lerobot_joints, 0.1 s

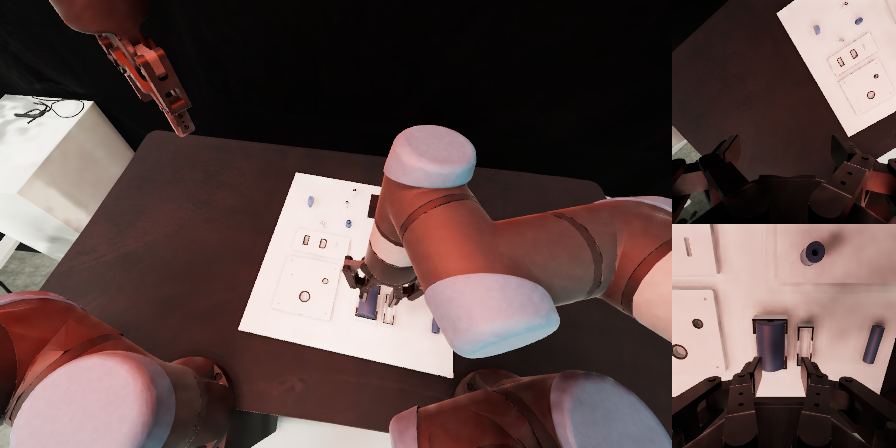R joints -166 -115 148 -116 -87 23, 175 -55 77, -14 2 -99, -17 -99 0, 38. L joints -205 -117 115 -89 -89 18, 332 248 309, 2 1 -100, -67 -74 -2, 85. Camera 26 23 548, 52 0 -85, 3 -100 2
{"right_j1.pos": -166.2, "right_j2.pos": -114.5, "right_j3.pos": 148.3, "right_j4.pos": -116.3, "right_j5.pos": -86.8, "right_j6.pos": 23.4, "right_grip.pos": 44, "left_j1.pos": -205.0, "left_j2.pos": -117.1, "left_j3.pos": 115.1, "left_j4.pos": -88.9, "left_j5.pos": -88.9, "left_j6.pos": 17.6, "left_grip.pos": 100}

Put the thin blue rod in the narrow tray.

{"right_j1.pos": -167.8, "right_j2.pos": -117.2, "right_j3.pos": 147.6, "right_j4.pos": -113.0, "right_j5.pos": -87.0, "right_j6.pos": 21.7, "right_grip.pos": 44, "left_j1.pos": -205.0, "left_j2.pos": -117.1, "left_j3.pos": 115.1, "left_j4.pos": -88.9, "left_j5.pos": -88.9, "left_j6.pos": 17.6, "left_grip.pos": 100}
